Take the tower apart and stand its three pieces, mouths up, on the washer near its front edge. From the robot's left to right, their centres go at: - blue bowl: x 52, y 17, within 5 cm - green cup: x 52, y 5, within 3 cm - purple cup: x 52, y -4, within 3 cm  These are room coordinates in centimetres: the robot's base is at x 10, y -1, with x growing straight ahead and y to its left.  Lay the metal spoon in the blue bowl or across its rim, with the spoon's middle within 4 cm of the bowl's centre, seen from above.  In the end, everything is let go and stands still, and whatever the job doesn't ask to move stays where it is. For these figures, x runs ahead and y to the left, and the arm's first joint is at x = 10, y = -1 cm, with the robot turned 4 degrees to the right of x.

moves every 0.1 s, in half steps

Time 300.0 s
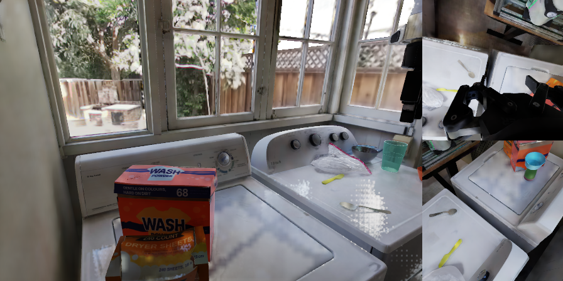C517 R611527374499600495423496436085e620445259

R472510509500506502460
R444518516500510504460
R438520518500512504463
R425526526500514504472
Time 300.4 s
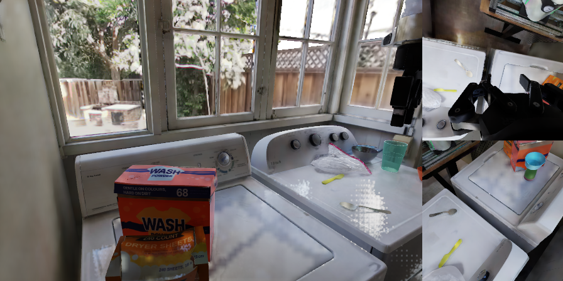C517 R606529375497600494421494438060e619444261

R419530530500518504481
R411534535500520506489
R407536537500522506500
R405536537500522506500
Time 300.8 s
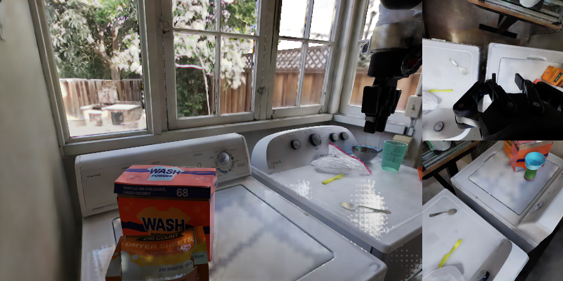C517 R593533378494600494417492445045e617442267

R407534537500522506500
R407532539500522506500
R407530539500522506500
R407528541500522506500
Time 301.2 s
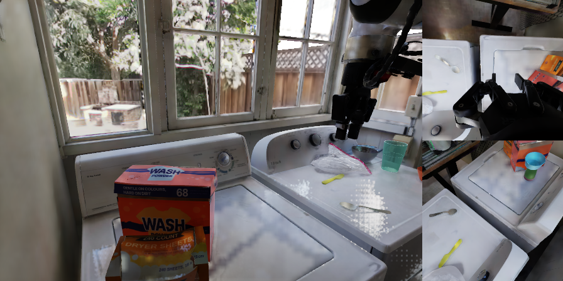C517 R580538382491599494412489453045e614441273

R405528543500522506500
R403528545500522506500
R403528545500522506500
R403528545498522506500
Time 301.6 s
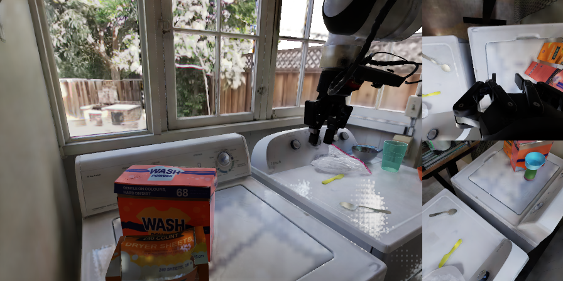C517 R566543386487599494409486462045e610439281

R403528545498522508500
R403528545500522508500
R403528545500522506500
R401530543500522506500
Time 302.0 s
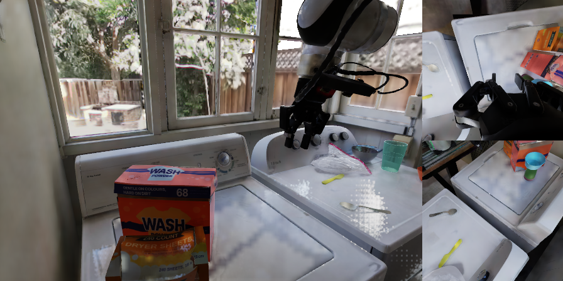C517 R553547390484599495406483471045e605439289

R401528543500520506500
R401530543498520506500
R401530545498520508500
R401530545498522508500
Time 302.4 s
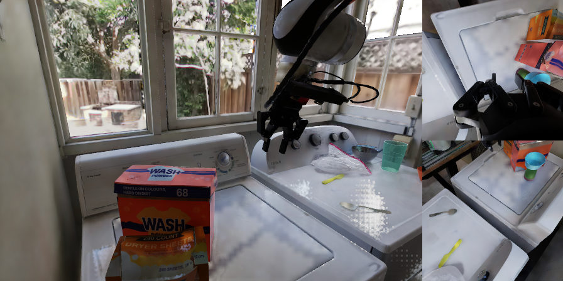C517 R540551394481598496404480479045e599440297

R399530545500520506500
R399532545500520506500
R397530543500518506500
R397530543500518506500
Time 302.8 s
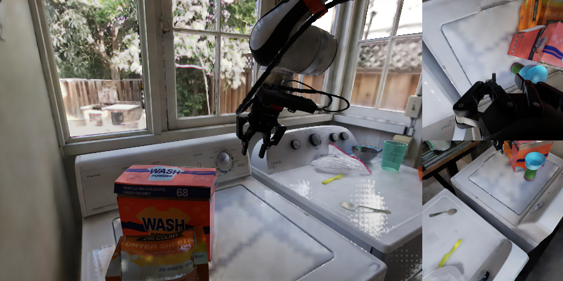C517 R527556398478598497403478487045e593442305

R399530545500516506500
R403530543500516506500
R425522536500512506500
R435520532500510504500
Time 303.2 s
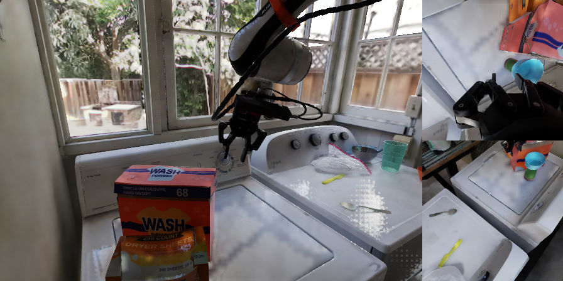C517 R515560402477597498403477492045e587445311

R443514530500510504500
R445510528500508504500
R449510523500508504500
R455508521500506504500
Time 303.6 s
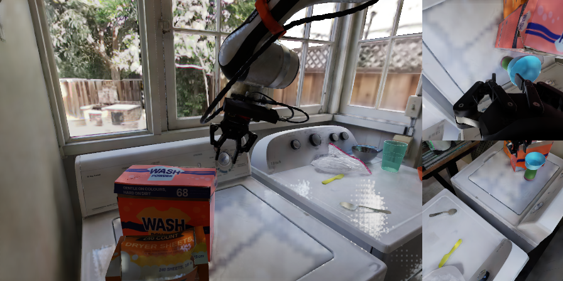C517 R509562404476597498403476494045e583448315

R461508519502506504500
R465506519502506504500
R466504517502506504500
R468504517500506504500
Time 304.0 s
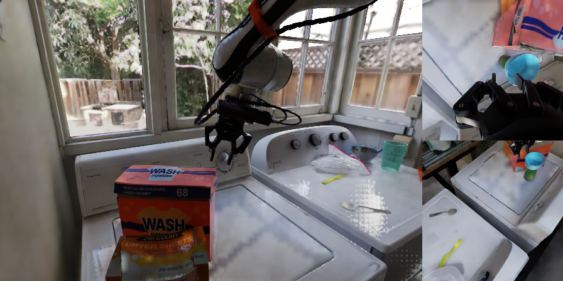C517 R506563405476597498403476495045e581449317

R468504515500506504500
R474502513500506504500
R478500511500506504500
R482498511
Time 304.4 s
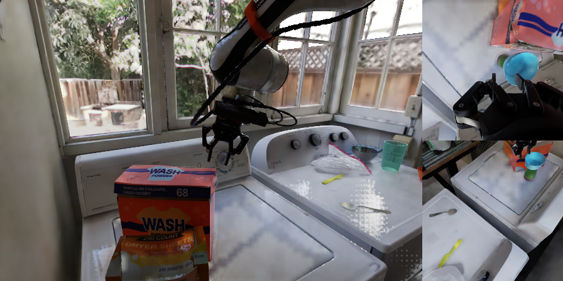C517 R504564406476597498403476496045e580450318

R484498508
R486498508
R486498506
R488498506
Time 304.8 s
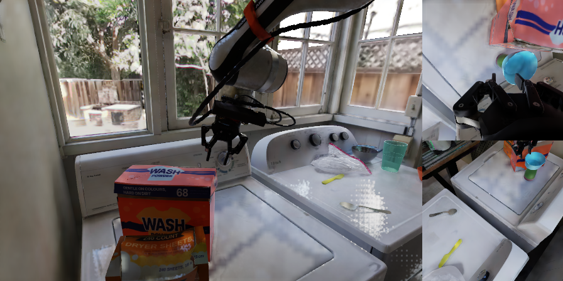C517 R503564407475597499403475497045e580450318

R492500504
R496500502
hold
hold
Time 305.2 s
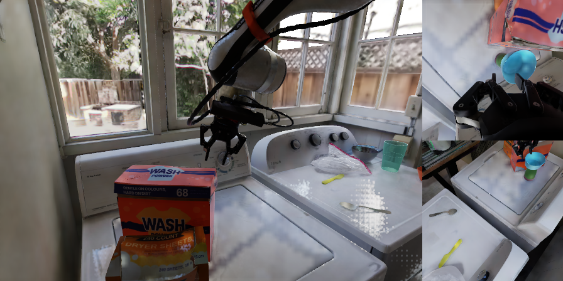C517 R502564407474597499403474498045e579451319

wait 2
R496518498
R490536498
R484558496
R482568495
R484568496
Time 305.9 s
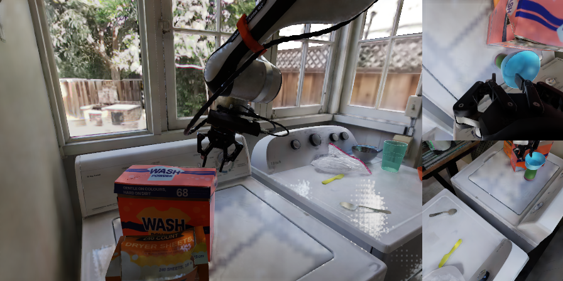C517 R500571407474597499403474499045e577453321

R490546496
R492536498
R494526500
R492522500
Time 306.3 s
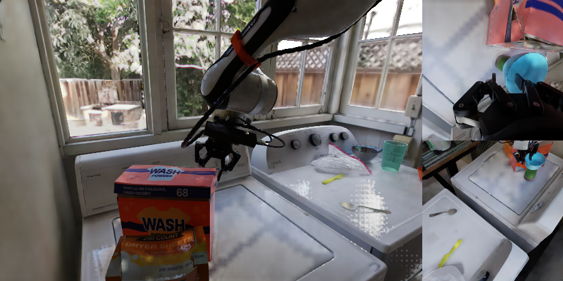C517 R498577406474597499403474499045e575455324

R492522500
R492522500
R494520500
R494520500
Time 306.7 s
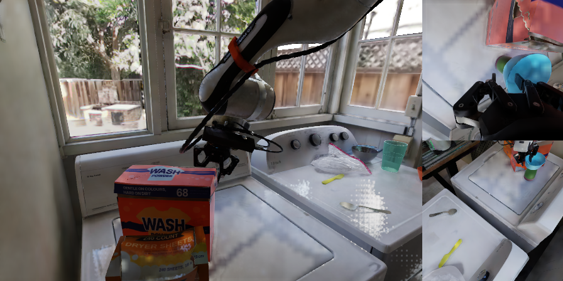C517 R497581406474597499403474499045e573457325

R494520500
R496514502
R496508502
R498504502
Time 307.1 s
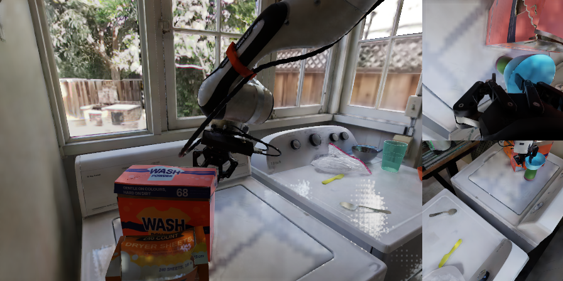C517 R497583406474597499403474500045e573457326

hold
hold
hold
R500500500502496500460
R500500500502496500460
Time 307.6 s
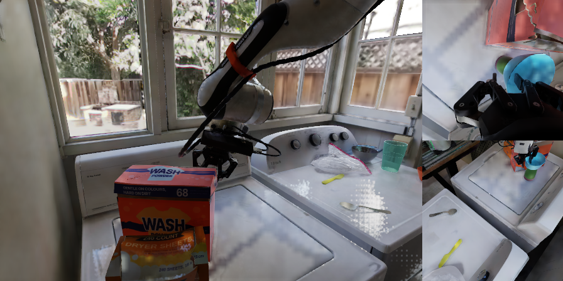C517 R496583406474597499403474499037e572458326

R502500500502496500460
R502500500500498500467
R504502500500498500476
R504502500500500500484
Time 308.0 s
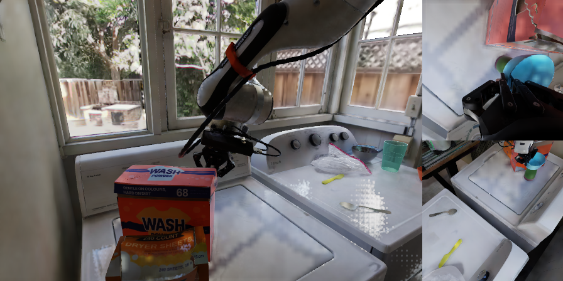C517 R496583406474597499403474498006e572458326

R504500500500500500493
R504502498
R504502498
R504502498
R504502498
R504502498
R504502498
R504502498
R512472506
R520444513
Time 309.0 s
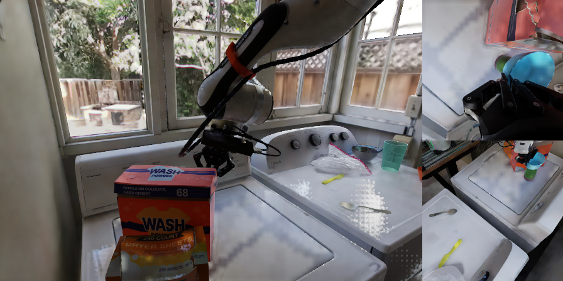C517 R497582407474597500403474498004e573457326

R548440517
R574440514
R586450508
R598464497
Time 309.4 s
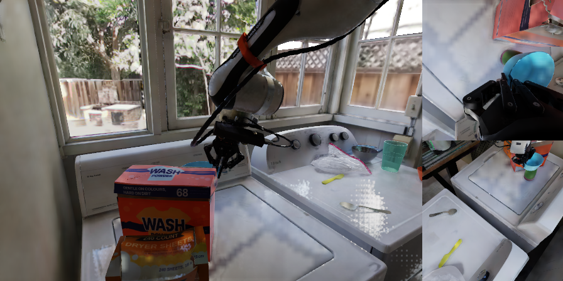C517 R506577411474597501403474498004e577455325

R600474489
R598480485
R598480481
R600480481
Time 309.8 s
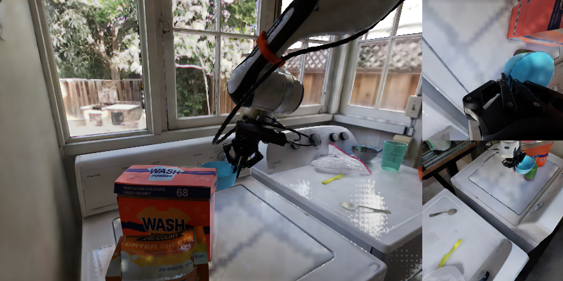C517 R520578412475597500403475498004e582452323

R596480481
R589484465
R583488448
R572490438
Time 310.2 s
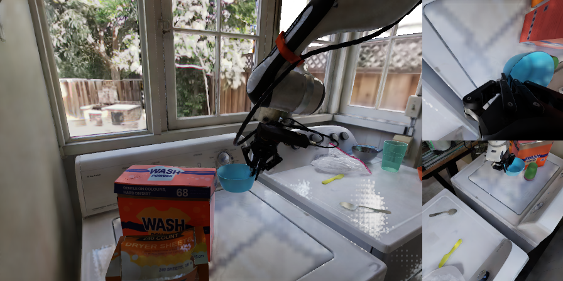C517 R534579409475597498403475498004e587449320

R548494421
R525496409
R511498404
R497500398
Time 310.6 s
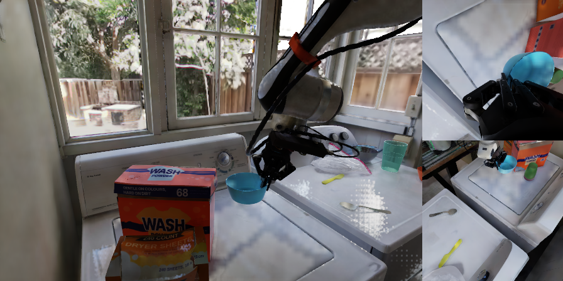C517 R539582397475597497403475498004e589446314

R491500396
R487498400
R487500400
R489500402
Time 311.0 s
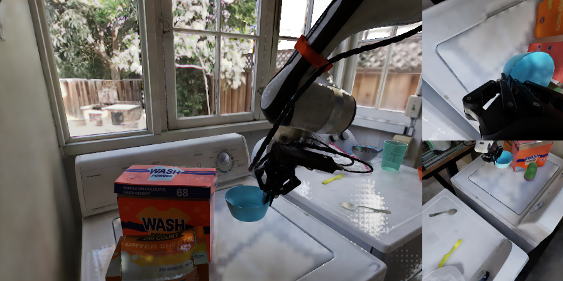C517 R537585383475597497403475498004e591444308

R489500404
R487504404
R485508406
R485510410
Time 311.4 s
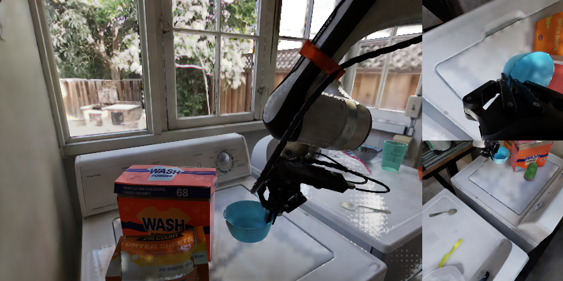C517 R536589369475597497403475498004e591442303

R484528424
R480542439
R479552453
R481544473
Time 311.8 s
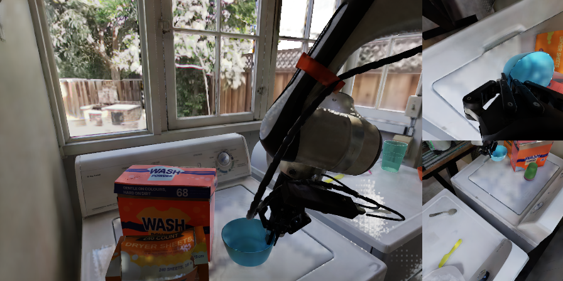C517 R534595358474597498403474498004e588443302

R484546488
R484544498
R480540507
R476536509
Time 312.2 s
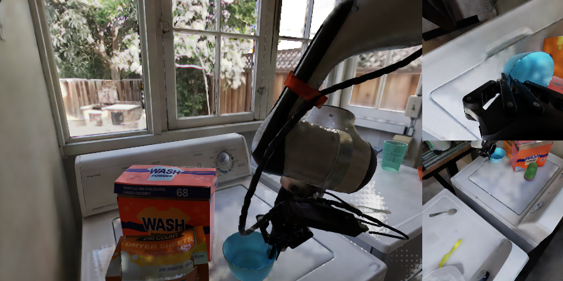C517 R535602355475597499403475498004e583445307

R476532511
R476526513
R476522515
R476520515
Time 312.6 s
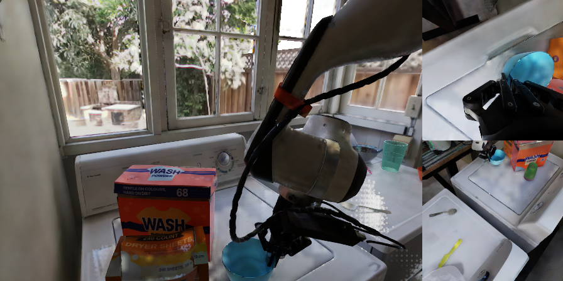C517 R534606355475597499403475498004e579447311

R476518515
R478516515
R478510515
R478504515
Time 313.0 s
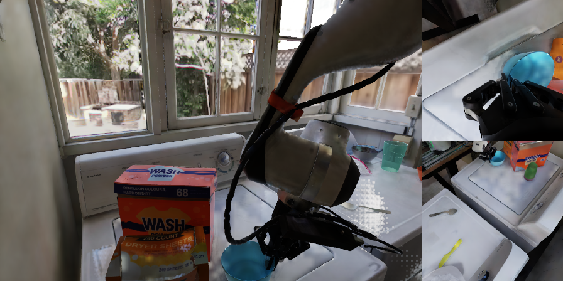C517 R534608355475597499403475498004e577449313

R480502513
R482502513
R482502513
R482502513
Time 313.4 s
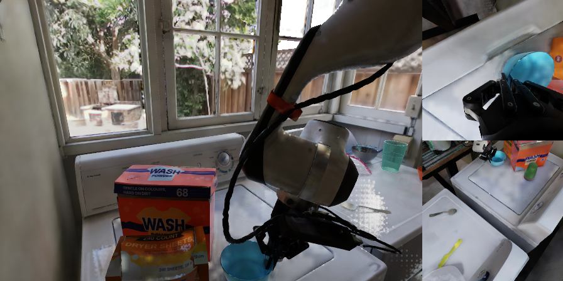C517 R533608355475597499403475498004e577449314

R484502510
R488502506
R494502504
hold
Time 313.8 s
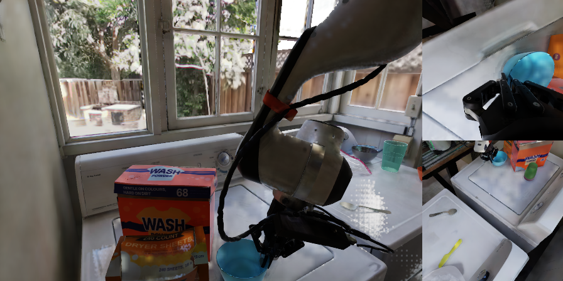C517 R531608357474597499403474498004e577450315

hold
hold
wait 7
R504500498500500498540
R504502498500500498540
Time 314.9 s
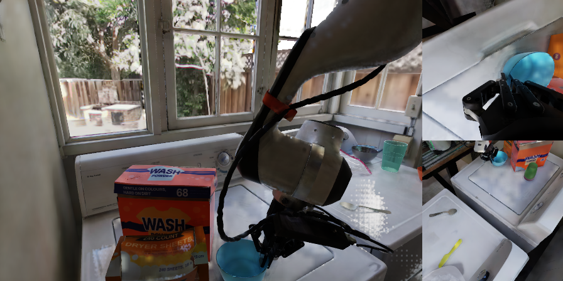C517 R532609357474597500403474498010e577450315

R502502498500500500540
R498498498500500500540
R504462500500500502540
R510428502500500502540
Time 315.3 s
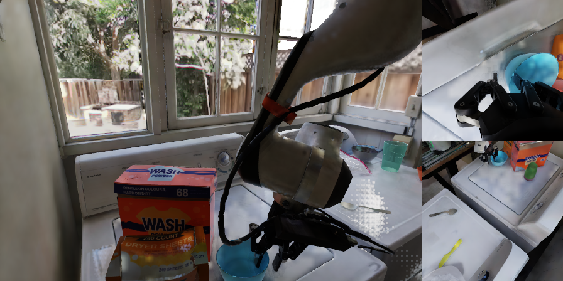C517 R532609357476597500403476497043e577450314

R518388503496504504540
R526356493490508506538
R518362491478516513529
R510380492468524517521
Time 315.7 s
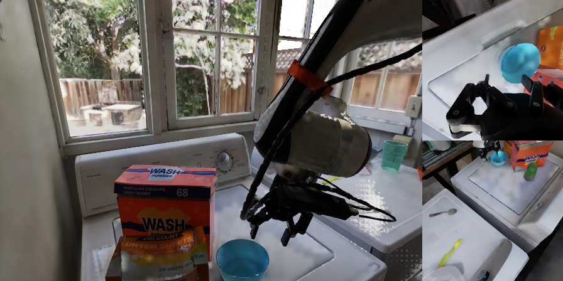C517 R533594361473596497404473501075e587443305

R498414496461530519513
R490442506454532517505
R480462515452532517500
R473470523452534517500
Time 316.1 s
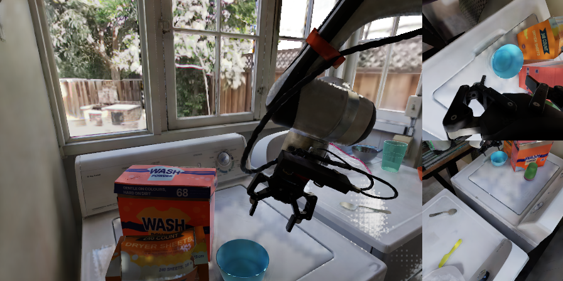C517 R532585363462591484408466521084e593442301

R465476527453534519500
R461480529451534519500
R459482533451534519500
R457482537449534519500
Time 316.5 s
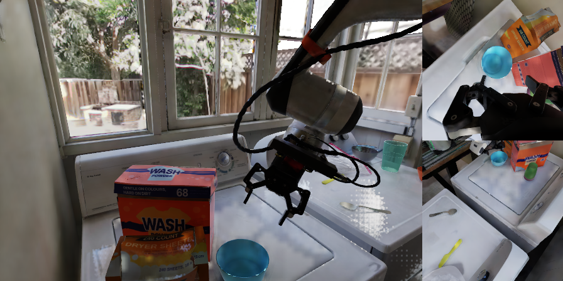C517 R528583367451583473417464542084e591444308

R455484543449534521500
R453484547451534521500
R451488553451532521500
R450490559451532519500
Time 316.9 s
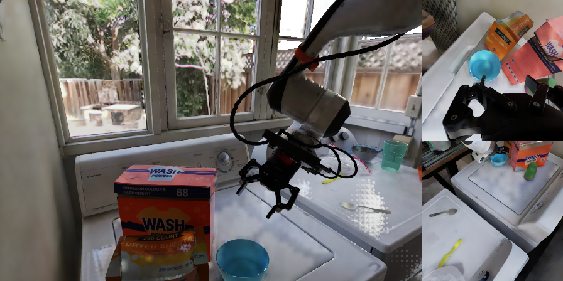C517 R523582374438570466429468562084e588448319

R446494570449532519500
R442498578449532521500
R442506586453528519500
R445512590457526519500
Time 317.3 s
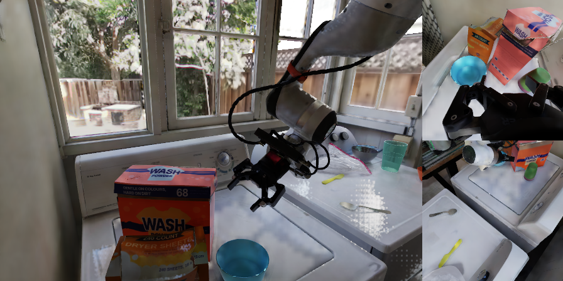C517 R516583384426557463443476579084e585456331

R446512586460522517500
R446512586462520517500
R444510586462518515500
R446506582464518515500
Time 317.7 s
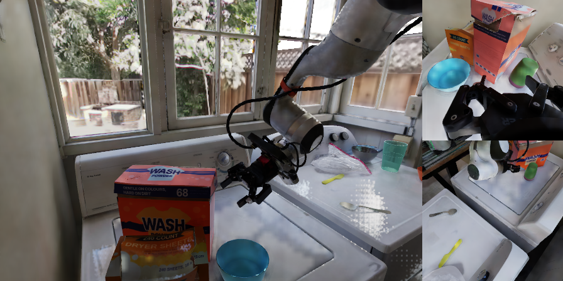C517 R510587397419546465453485587084e583467342

R456500561472512513500
R461496553476510513500
R465490545476508513500
R467486543478508511500
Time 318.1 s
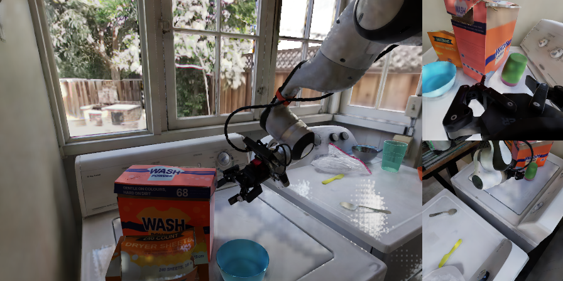C517 R506591405415540466459491591084e582475349

R471484537480508511500
R475484531482506509500
R479482525482504509500
R481480521484504508500
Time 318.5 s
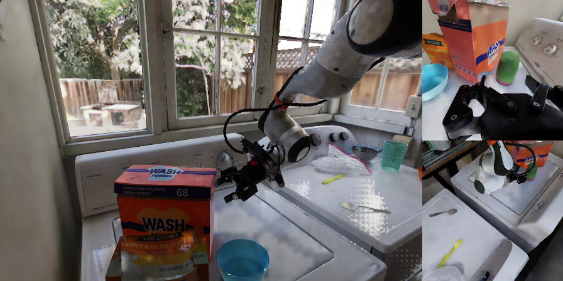C517 R503592409413537467463494593084e582479352

R481478521484504508500
R481478519484504508500
R482478517486502508500
R484476510488502508500
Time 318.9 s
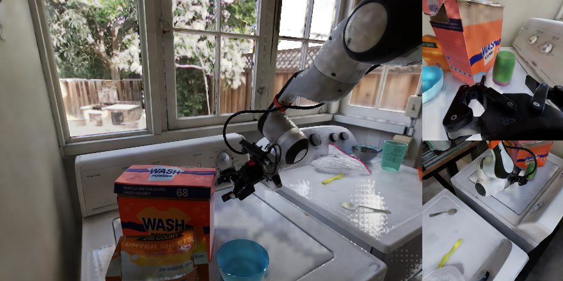C517 R502593412412535468465497594084e582482353

R488474506488500508500
R490472502488500506500
R492472500490500506500
R492472500490500506500
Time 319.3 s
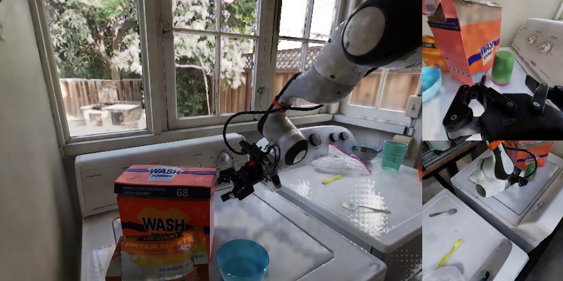C517 R501593412411534468465497594084e582483354

R492472500490500506500
R494476500492500504500
R496484500
R498492500
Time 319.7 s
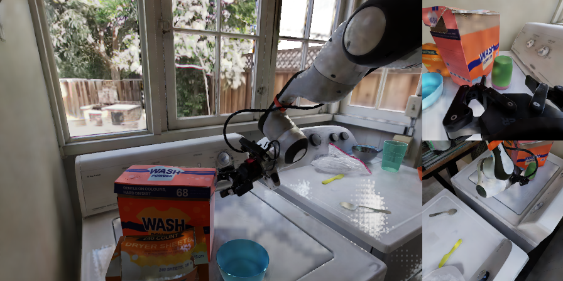C517 R501590413411531467465500594084e582483354

R498496498
hold
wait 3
R480506495
R458514491
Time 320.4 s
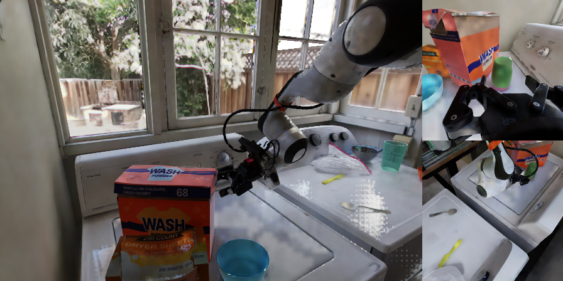C517 R499589412410530467465500594084e582483354

R436522484
R425534480
R427540482
R448534491504500494500
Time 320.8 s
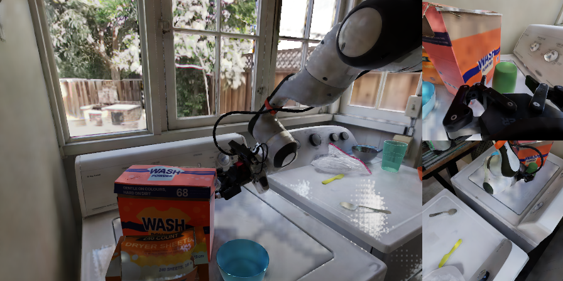C517 R490591408410528466465501594084e579485354

R458532497504500494500
R468526501504502496500
R470526503
R472526501504502496500
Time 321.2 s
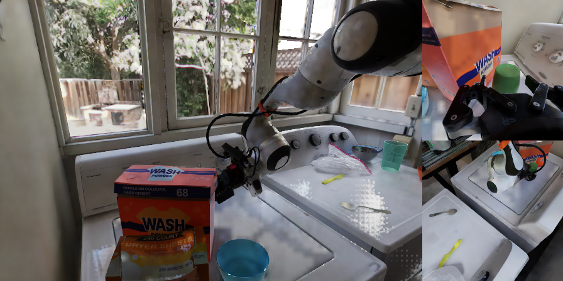C517 R485593407410528466465501593084e576486354

R474526501504502496500
R474524501504502494500
R476524501504502494500
R476524501504502494500
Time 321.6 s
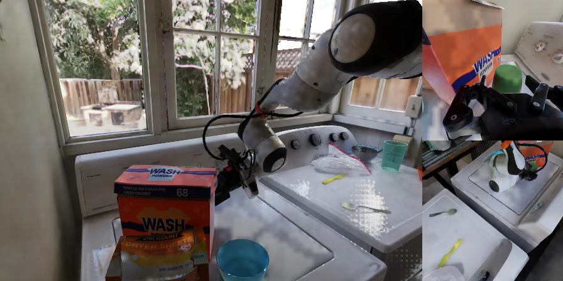C517 R482594406410528466465501594084e575487354

R478522501504502496500
R484520502504502496500
R488520504504502496500
R492518506504502496500
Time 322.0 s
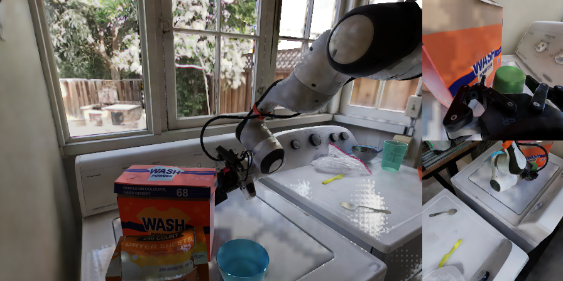C517 R480595405410528466465501594084e574488354

R494518508504502494500
R494518508504502494500
R494516506504500494500
R494514504
R496510502
